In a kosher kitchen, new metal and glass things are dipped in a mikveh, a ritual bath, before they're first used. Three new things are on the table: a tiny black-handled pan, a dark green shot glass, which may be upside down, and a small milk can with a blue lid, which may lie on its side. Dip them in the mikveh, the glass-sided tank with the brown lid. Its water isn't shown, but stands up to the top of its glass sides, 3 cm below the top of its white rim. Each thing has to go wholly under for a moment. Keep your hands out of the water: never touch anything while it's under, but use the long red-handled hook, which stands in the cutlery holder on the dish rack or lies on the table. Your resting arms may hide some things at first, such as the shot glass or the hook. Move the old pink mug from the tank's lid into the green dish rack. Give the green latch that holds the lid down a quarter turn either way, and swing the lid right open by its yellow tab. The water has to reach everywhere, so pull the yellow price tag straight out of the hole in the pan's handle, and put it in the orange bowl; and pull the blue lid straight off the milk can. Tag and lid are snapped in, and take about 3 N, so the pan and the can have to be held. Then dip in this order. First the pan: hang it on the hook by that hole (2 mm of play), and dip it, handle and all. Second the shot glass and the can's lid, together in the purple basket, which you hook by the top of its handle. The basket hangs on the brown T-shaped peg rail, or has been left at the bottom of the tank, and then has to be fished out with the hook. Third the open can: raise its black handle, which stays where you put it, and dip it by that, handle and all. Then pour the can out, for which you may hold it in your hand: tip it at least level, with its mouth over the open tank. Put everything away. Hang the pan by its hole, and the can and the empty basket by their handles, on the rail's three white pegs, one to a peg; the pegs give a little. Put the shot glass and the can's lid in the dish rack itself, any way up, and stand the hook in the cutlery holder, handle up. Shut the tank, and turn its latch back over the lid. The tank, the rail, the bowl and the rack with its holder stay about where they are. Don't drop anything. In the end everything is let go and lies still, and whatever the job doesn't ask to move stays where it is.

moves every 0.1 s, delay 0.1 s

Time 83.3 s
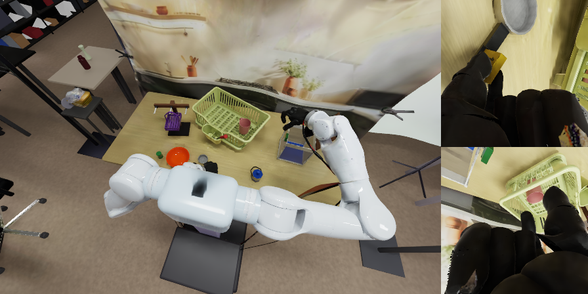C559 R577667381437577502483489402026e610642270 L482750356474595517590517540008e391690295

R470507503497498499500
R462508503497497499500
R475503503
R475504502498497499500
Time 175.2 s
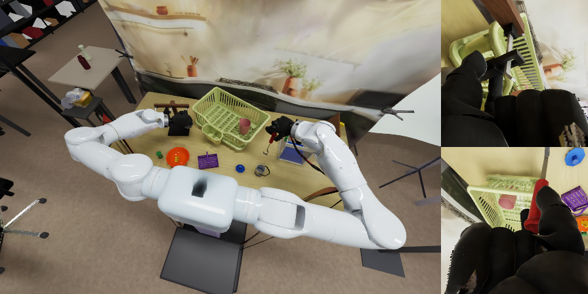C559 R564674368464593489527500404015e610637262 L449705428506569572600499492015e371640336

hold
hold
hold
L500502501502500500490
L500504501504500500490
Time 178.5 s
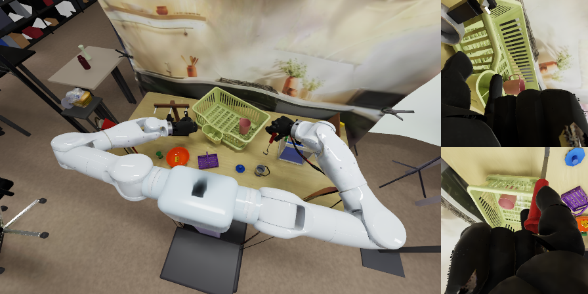C559 R564674368464593489527500404015e610637262 L459700409503574567600495501037e366637328

L519510482495498499500
L519509482495499498500
L523512480493497498500
L529513474492497498500
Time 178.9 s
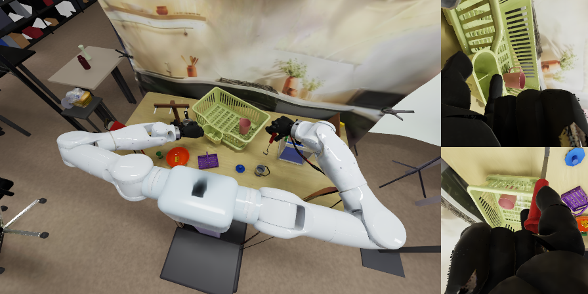C559 R564674368464593489527500404015e610637262 L468704402502579561600493506037e368639332

L519509482495498499500
L518510482495498499496
L522513480494496498500
L529514474492498498500e512520513
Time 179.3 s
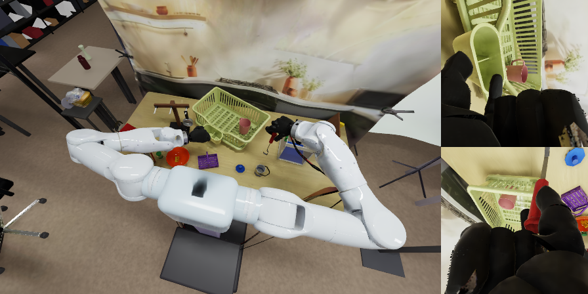C559 R564674368464593489527500404015e610637262 L476707396501583556599492511036e371642336

L519510482495499499500e508516507
L519508485496498498500
L523512482495497499500
L529514477494498499500
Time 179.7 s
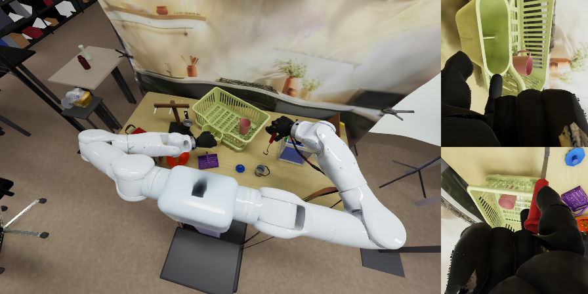C559 R564674368464593489527500404015e610637262 L485711389500587550598491516036e376648341

L518510483496499499500
L518511484497499500500
L522515482496498500500
L528518477495499500500
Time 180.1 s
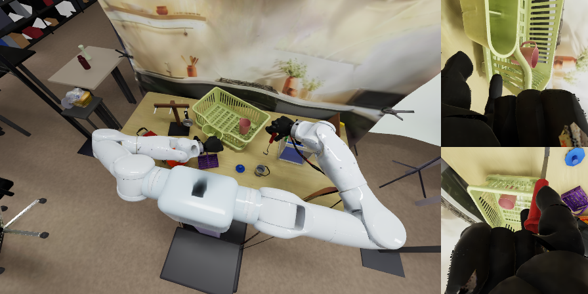C559 R564674368464593489527500404015e610637262 L495715381500589545598491519036e383656347

L517513486497499501500
L518513485497499501500e516521502
L521517484497498501500e522526502
L527518480497499500500
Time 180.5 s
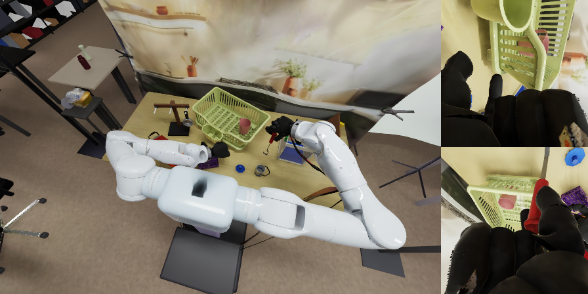C559 R564674368464593489527500404015e610637262 L503720375498591542597493521036e391663350

L517513487
L517514486498499501500
L522517484498498502500
L527519479497499501500
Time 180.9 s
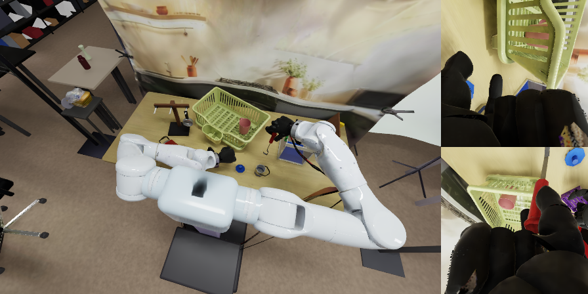C559 R564674368464593489527500404015e610637262 L511725370496592540597494524036e400670351

L517514486
L516514487498500501500
L522517484498499502500
L525518480497499502500
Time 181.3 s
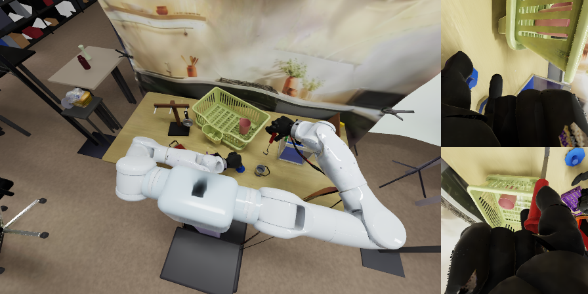C559 R564674368464593489527500404015e610637262 L520731364495593537597496525036e410677351

L517514486e519516491
L513512489e515514490
L513511491498499501500
L513509491
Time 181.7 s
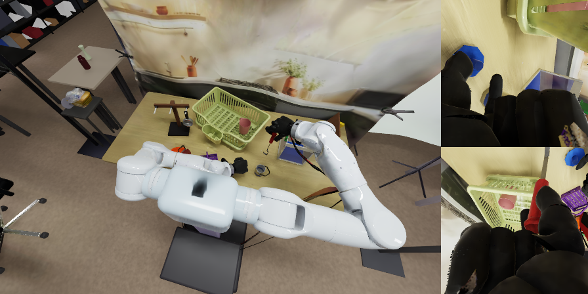C559 R564674368464593489527500404015e610637262 L528736358493594535597498526036e420683348

L510508493
L507507493499499501500
L505507494
L505506494
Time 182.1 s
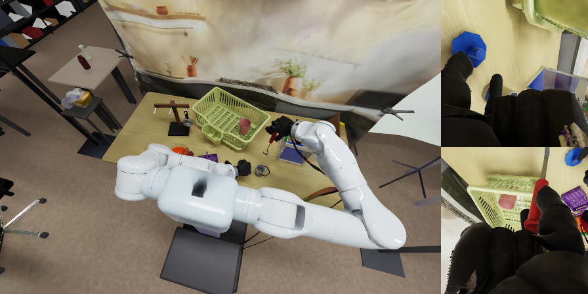C559 R564674368464593489527500404015e610637262 L532738356492594534596499527036e424685347

L505506495
L505506495
L505506495499499501500
L503505496
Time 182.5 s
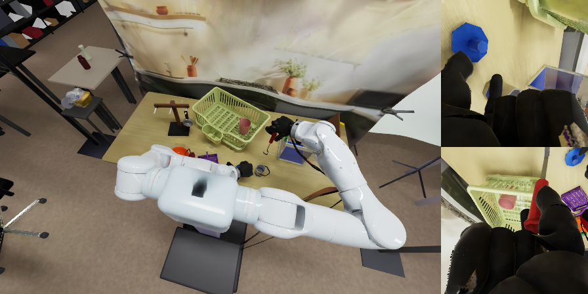C559 R564674368464593489527500404015e610637262 L534740354491594533596499527036e427686346

L501503497
L499502499
L499502499
L499502499
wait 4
L498507507
L496512514
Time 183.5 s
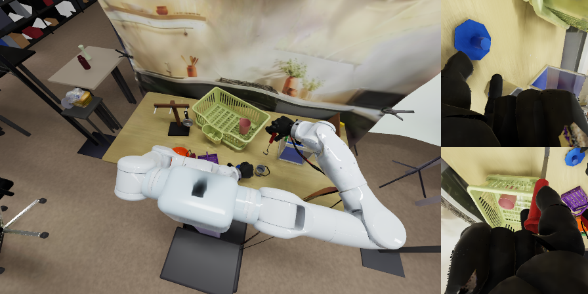C559 R564674368464593489527500404015e610637262 L535741354491594532596500527036e428687346

L494513517
L497510513
L498508510
L498506508
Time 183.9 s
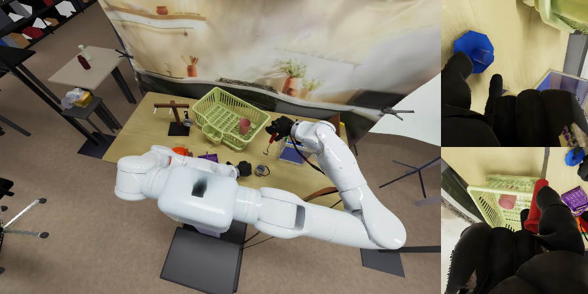C559 R564674368464593489527500404015e610637262 L533746359491594532596500527036e426686346

L498505507
L499505506
L499506505
L499506504
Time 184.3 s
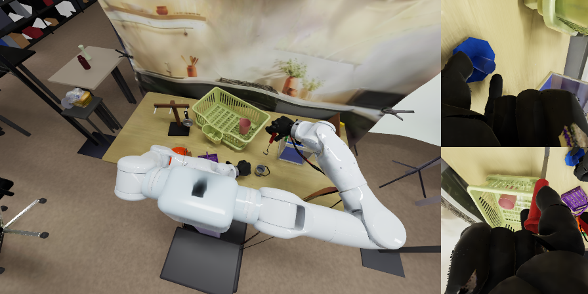C559 R564674368464593489527500404015e610637262 L533748361491594532596500528036e426686346

L500506502
L500504501500501500465
L501501500500501500465
L500499500501500500489
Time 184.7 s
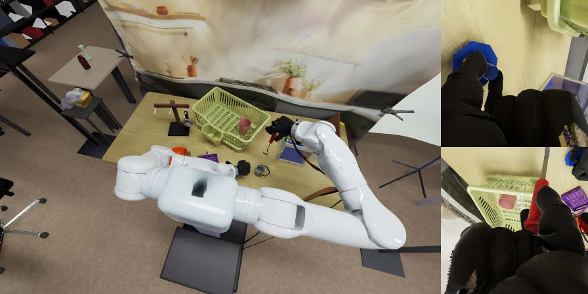C559 R564674368464593489527500404015e610637262 L533750361491594532596500527014e426686346

L500499500501500500489
L500500500500500500489
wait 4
L500487500
L499474500
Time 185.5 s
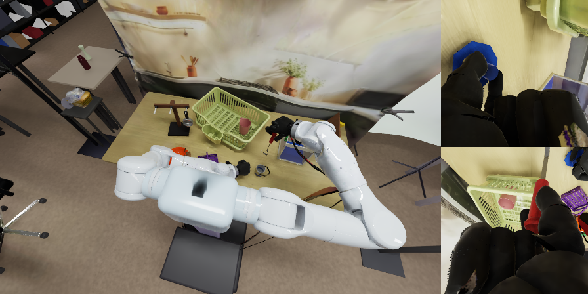C559 R564674368464593489527500404015e610637262 L532750361490594532596501527014e426686346

L494473505501494499490
L487480508501489499490
L481489508500486499490
L477493509500483499490
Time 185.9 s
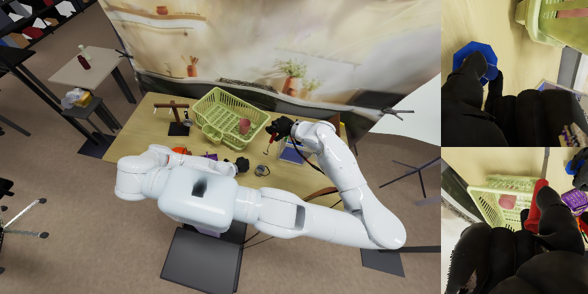C559 R564674368464593489527500404015e610637262 L528741363487594532593500538014e424686346

L475495509500482500490
L475495509500482500490
L475495510500481499490e495509486
L475495509500481499490e495509486
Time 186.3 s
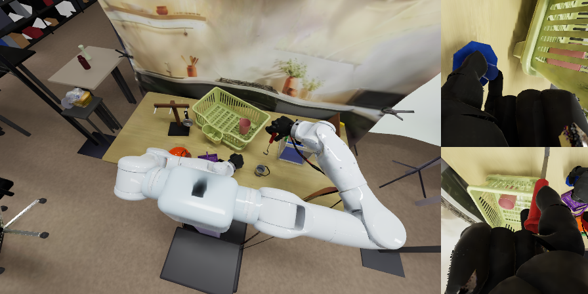C559 R564674368464593489527500404015e610637262 L516739368478594527577500563014e422688342

L474496508500481500490
L475496510500482500490
L476495510500482499490
L475494510500482499490
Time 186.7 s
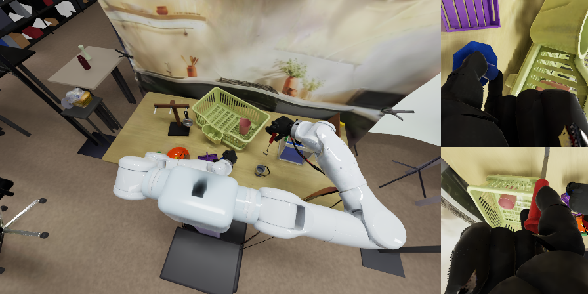C559 R564674368464593489527500404015e610637262 L506738371472594521560500580014e421691339

L486497505500490499490e499508487
L488497505500491500490e500509484
L484498504499488500490
L485497507500488499490
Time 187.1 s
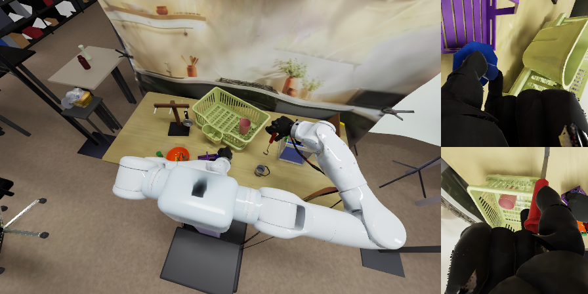C559 R564674368464593489527500404015e610637262 L499737373469594515545500589014e420693335

L492498504500493500490
L493498503500495500490e501508485
L492498504501494500490e501510481
L491500502500493500490
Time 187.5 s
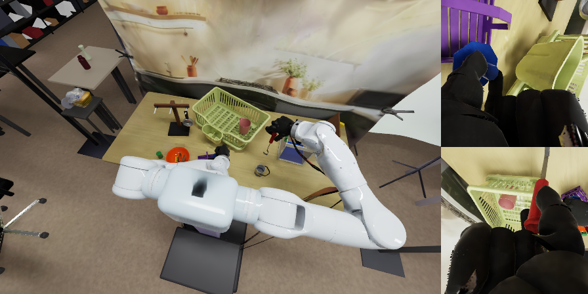C559 R564674368464593489527500404015e610637262 L495736375468594513535500593014e421695332

L493500503500494500490
L493499504500495499490
L492498503500495500490e502508481
L492498503500495500490e504510476
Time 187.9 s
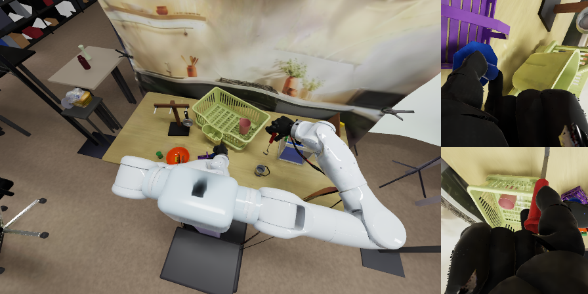C559 R564674368464593489527500404015e610637262 L492735377466594511528499596014e421697328

L496501499499496499490
L498500501
hold
hold
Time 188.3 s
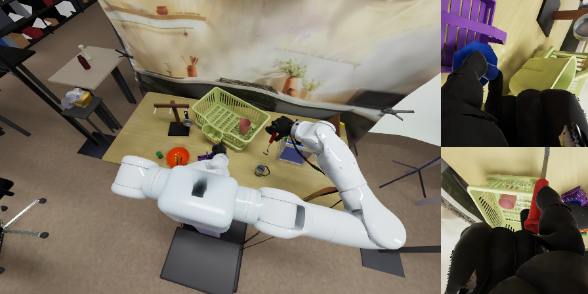C559 R564674368464593489527500404015e610637262 L491735376467594509525500597014e422699323

hold
L495508500
L492515498500500500490
L492515498
L495512498e498505481
L497511499e501506479
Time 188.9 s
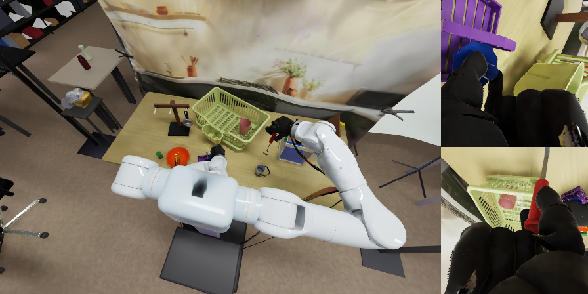C559 R564674368464593489527500404015e610637262 L489740376467594509525499597014e420699321

L497512497
L498507500
L499505500
L499506500e502503488
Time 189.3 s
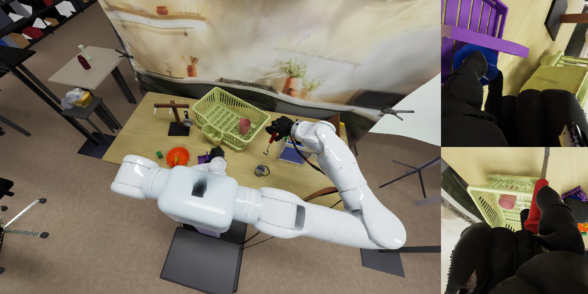C559 R564674368464593489527500404015e610637262 L488743376467594509525500597014e420700316

L499507500e503503486
L498509499
L499506500
L499503500500500500519
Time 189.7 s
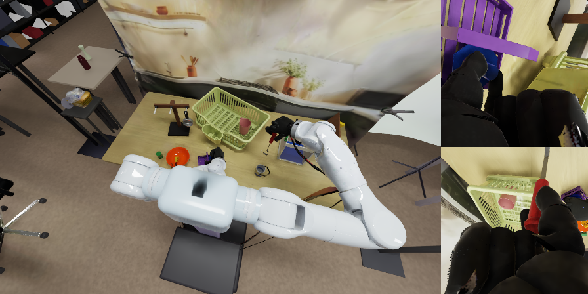C559 R564674368464593489527500404015e610637262 L488746376467594509525500597014e421701313

L500501500500501500519
L500500500500501500512
hold
Le502501496
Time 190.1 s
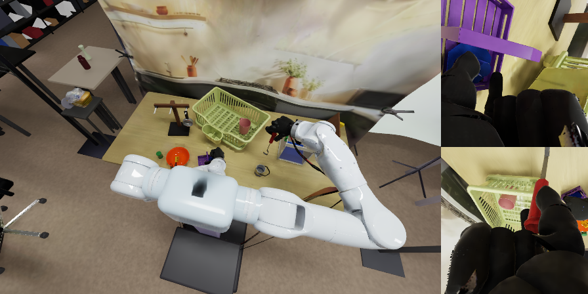C559 R564674368464593489527500404015e610637262 L488746376467594509525500597026e420701313

Le502501496
hold
hold
hold
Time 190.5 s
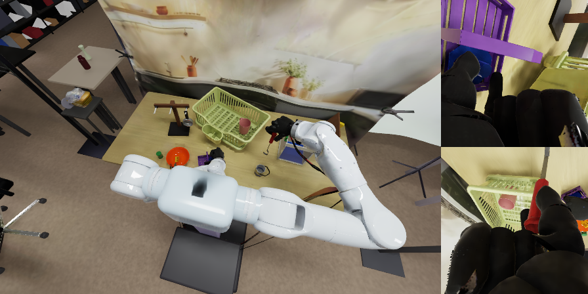C559 R564674368464593489527500404015e610637262 L488747376467594509526500597026e421701312

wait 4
L501493500
L502486501
L506481502
L509478503e513503494
L508472504499499498500e513503491
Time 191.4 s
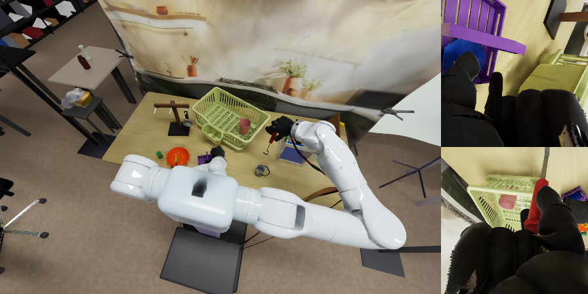C559 R564674368464593489527500404015e610637262 L489741376467594509526500597026e422701312

L504469503498499496500
L489461508497499491505
L477455511496499487505
L468452514497499486505e480498487
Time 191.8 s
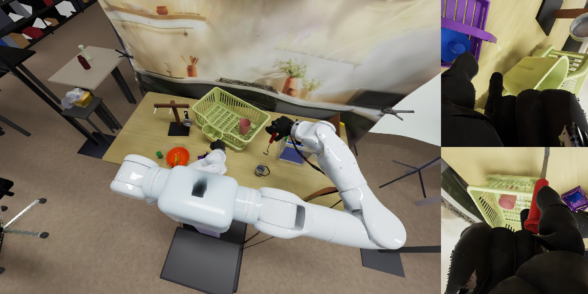C559 R564674368464593489527500404015e610637262 L489727378475597504526502597029e422702310

L468452514496499485500e486499484
L466454513495498485505
L465452515497498485505
L466452515497498485506
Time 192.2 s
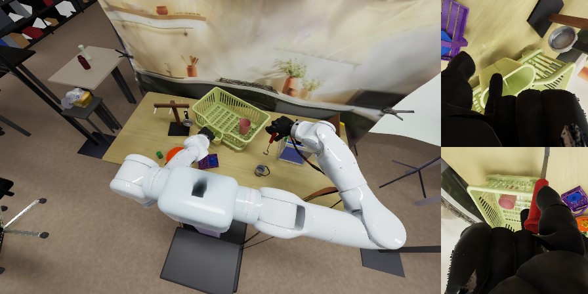C559 R564674368464593489527500404015e610637262 L475705383500600496527504596034e417701308

L465451515497497486500e507500511
L466454516497497487505e508499516
L468459515498497487500
L466470516499495488505
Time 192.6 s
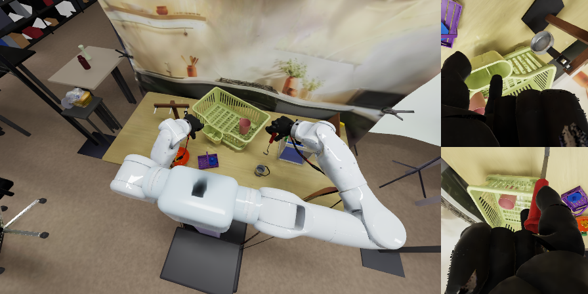C559 R564674368464593489527500404015e610637262 L463688388520597489527505596039e415700313

L466479516498494488500e476491511
L476490511498496493500e469490507
L475505511500494496500
L475517510499494494500
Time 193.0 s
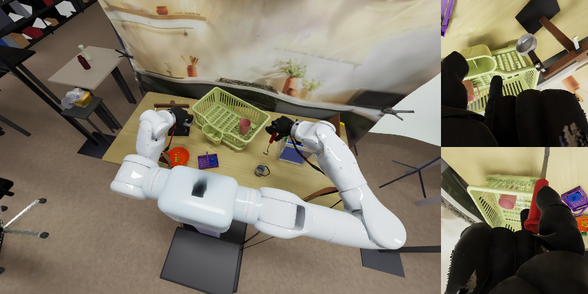C559 R564674368464593489527500404015e610637262 L453683392532594490522503597042e410698315

L474522508498493495500e482497474
L476524504498494498505e479495474
L475529500497496501505
L476531499497496502500
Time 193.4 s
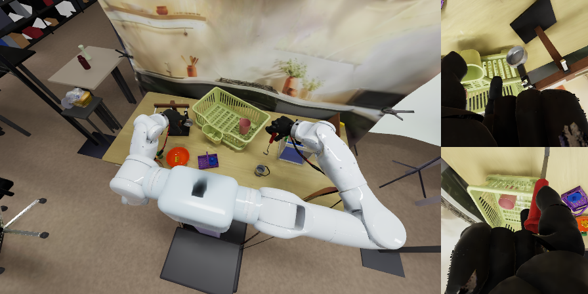C559 R564674368464593489527500404015e610637262 L444691395538592491514503599045e404697305

L483522499498497501500
L483521496498496500500
L477524495499494500500
L474528492499494499500
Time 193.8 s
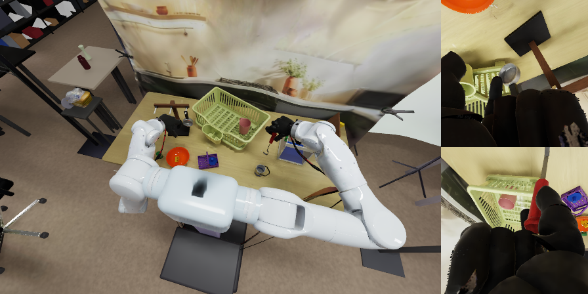C559 R564674368464593489527500404015e610637262 L436700395537592492509505599046e404697296

L481520493499496499500
L480520494499495499500
L477523494501494498500
L475526492500493498500
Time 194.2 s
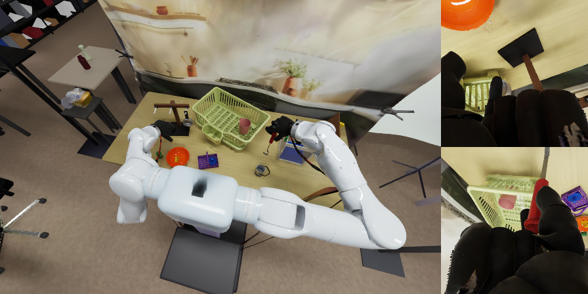C559 R564674368464593489527500404015e610637262 L426710392540592497501503600046e406696284

L474525492500493498500
L474525493500492497500
L472527491500492497500
L482518494500495498500e500495487
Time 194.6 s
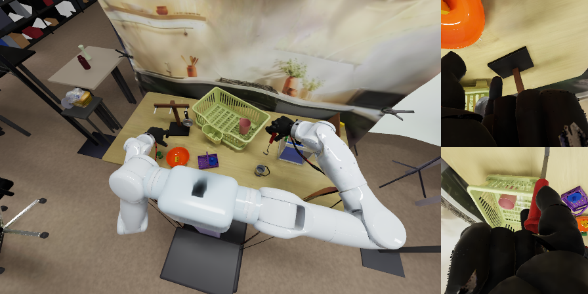C559 R564674368464593489527500404015e610637262 L417718390543590502492502600046e408695276

L482518494500495499500
L478521494501494498500
L474526492500492497500
L481518494500495498500
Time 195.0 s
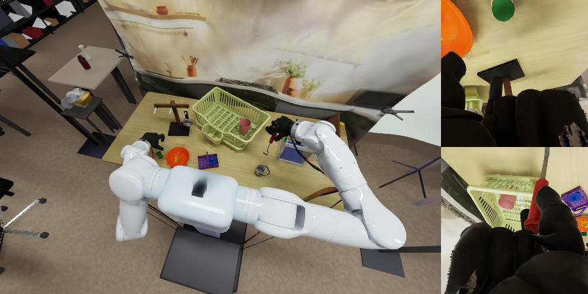C559 R564674368464593489527500404015e610637262 L407727388546589508483500598046e410693271

L485515495500496498500
L486514496500496498500
L486514496499496499500
L489511497500497499500
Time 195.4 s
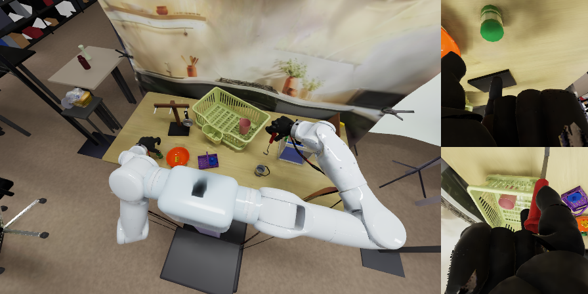C559 R564674368464593489527500404015e610637262 L402732386547588510478501598046e411693269

L491509497500497499500
L493508497
L494506498500498499500
L494506498
